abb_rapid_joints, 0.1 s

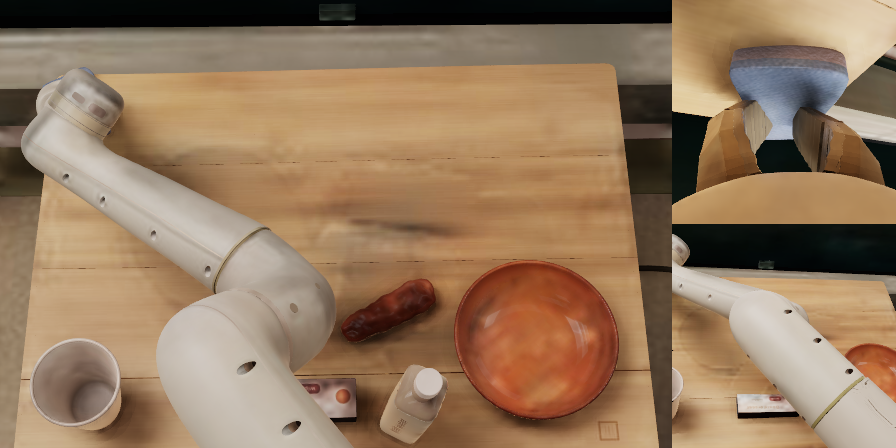R joints 37 82 45 16 -65 54 -141, 900 351 21, 57 22 -79, -35 94 1, 65. Camera 145 -1 1326, 39 -1 -92, -2 -100 0
MoveAbsJ [37.0,82.2,45.2,15.7,-65.2,53.5,-141.3], vmax, fine, tool0;
g_MoveTo 64.6;

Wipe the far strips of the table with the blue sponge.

MoveAbsJ [29.4,79.2,46.8,24.9,-68.9,53.0,-135.9], vmax, fine, tool0;
g_MoveTo 58.3;
